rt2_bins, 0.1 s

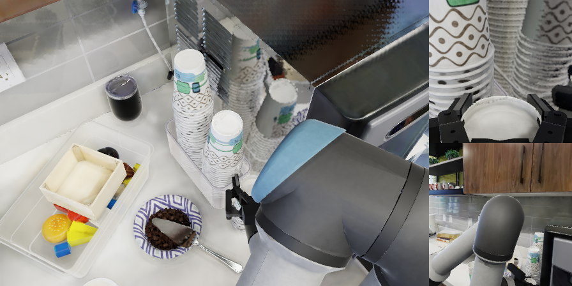R 448 -307 136, 87 -43 -26, -44 -90 0, 52. Camera 145 -5 895, 46 -32 -83, -57 -82 0

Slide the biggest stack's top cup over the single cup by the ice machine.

0 128 128 127 128 128 128 99
